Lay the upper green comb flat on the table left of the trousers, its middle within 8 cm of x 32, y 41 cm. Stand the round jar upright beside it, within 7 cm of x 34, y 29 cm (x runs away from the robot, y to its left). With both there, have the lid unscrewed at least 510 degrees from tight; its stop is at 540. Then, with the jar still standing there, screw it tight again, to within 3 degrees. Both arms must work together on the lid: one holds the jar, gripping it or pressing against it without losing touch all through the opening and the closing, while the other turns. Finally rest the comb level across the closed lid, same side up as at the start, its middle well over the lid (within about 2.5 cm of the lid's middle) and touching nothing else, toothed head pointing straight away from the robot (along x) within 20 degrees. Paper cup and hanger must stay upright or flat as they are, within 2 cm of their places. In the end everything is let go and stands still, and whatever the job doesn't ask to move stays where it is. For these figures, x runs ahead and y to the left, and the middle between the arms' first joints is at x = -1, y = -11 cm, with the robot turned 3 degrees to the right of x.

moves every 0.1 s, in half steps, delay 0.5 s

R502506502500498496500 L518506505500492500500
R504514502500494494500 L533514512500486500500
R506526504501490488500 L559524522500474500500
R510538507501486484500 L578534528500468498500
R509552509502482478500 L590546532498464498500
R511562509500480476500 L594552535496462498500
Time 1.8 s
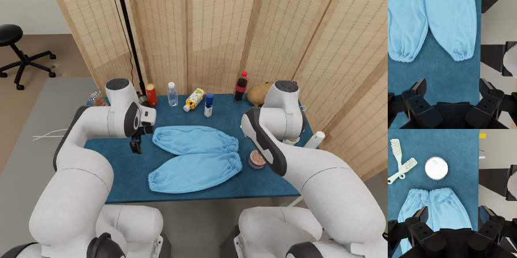C556 R567703369500600500503500400085e570617252 L444702365503600498503498400085e445617248

R511566511500478476500 L594554535496460498500
R511566511500478476500 L592552535496460496500
R513566511500478476500 L592546537496460496494
R513564511502478476500 L594542539496460496494
R515564511502478476500 L596540539496460496494
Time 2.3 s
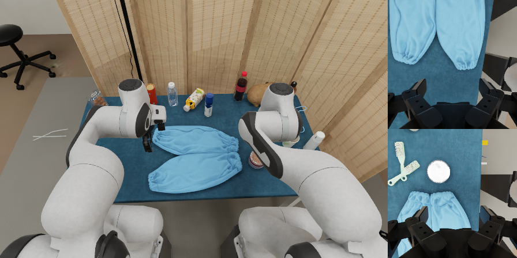C556 R568706370508600502509502400085e569616252 L457705369503600501521500402085e447616252

R515562509502480476500 L598542539496460496500
R517562509504482476500 L598544539496460496500
R515562509504482476500 L598544539496460496500
R513564509506482476500 L597544541496460496500
R513564509506482476500 L597544541496460494500
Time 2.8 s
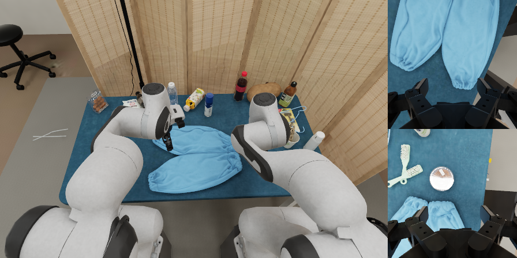C556 R570716372521598506522501402085e568615256 L472712375503600502544500410079e449612262

R512566507506482476500 L595544541496460494500
R512566507506484478500 L593546541496460496500
R510566505505484480500 L591546543496460496495
R508566505507484480500 L587546544498460498495
R506566504507482480500 L585546546498460500494
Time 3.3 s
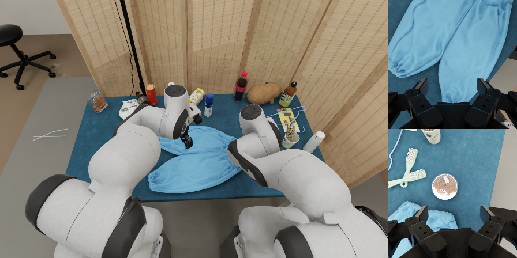C556 R572725374533593513534501406085e564613261 L489719381503600503564501423079e452610274

R504566502507482482500 L585546546498460500500
R504566502507482484500e481488577 L587546546498460500500
R502566500507482484500e486490583 L589548548498462498500
R500568500507484486500 L591548547498462498500
R498570498505484486500 L593548547498462496500
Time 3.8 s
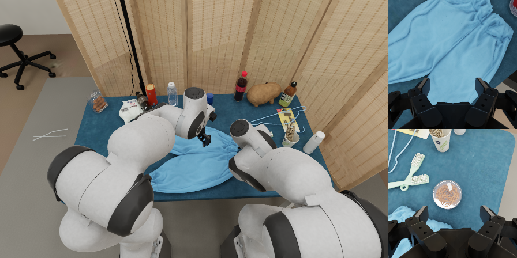C556 R574734376545586524545501411085e559611268 L506725386504600505581499441074e455610288

R496568500507484488500 L597550543498460496500
R494566504507484488500 L599550541498462498500
R491564507509484489500 L599550541498462498495
R491562509509484487500 L597550543498462498495
R489564509509484487500 L593550543498460500494
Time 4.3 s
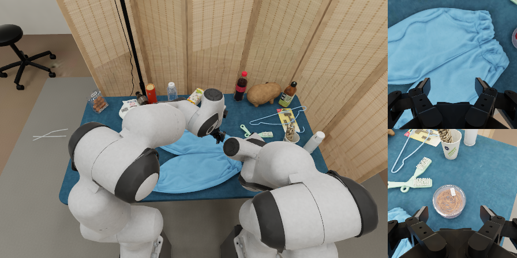C556 R576743376553577536556500417085e556610279 L521731392503600507593500463072e457612305

R489566507511482489500 L591552545498460502500
R489568507511482489500 L589552542498460504500
R488570505511482491500 L589550542498462504500
R486568503511484491500 L587550544498462504500
R484566503511484493500 L587550544500462504500
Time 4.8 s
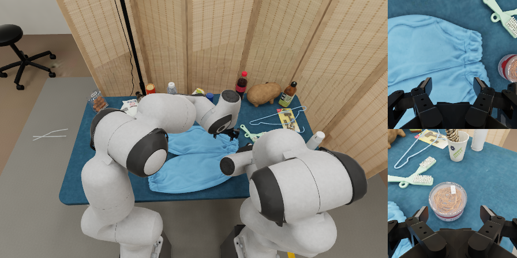C556 R577751376555569547565500424085e557610291 L537737397504600508599498484067e460618319

R482558503510486495500 L587550546500460506500
R480552503508488497500 L587550546502460506500
R482538503506492500500 L589550546502460506495
R484526505504494502500 L589550546502460506495
R487516507 L589550546502460506494
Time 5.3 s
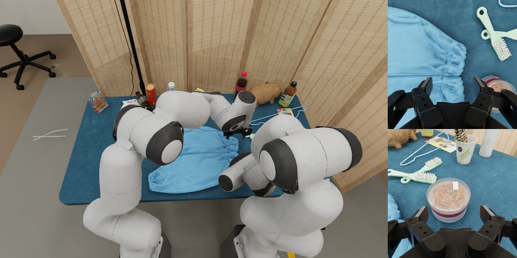C556 R579760376556558559573498432085e565612310 L555744404503600508599496510066e471629332

R491510507 L585550546502462506500
R494508506 L563540539502472506500
R494508506 L556538536502476504500
R496510502 L548532531502476504500
R496510500 L544528529502478504500
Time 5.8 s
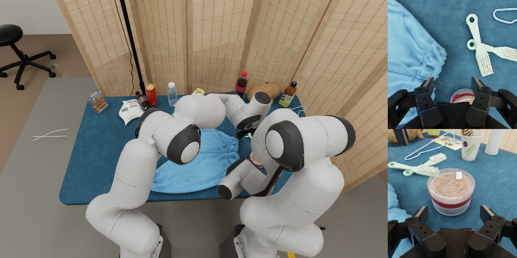C556 R577766375554555563576499435085e571617322 L571751409500600508594497534061e482642338

R498508500 L540524525502480504500
R498506500 L531520518502484504500
L525520514500486504500
L521518512500488504500
L519518511500488504500
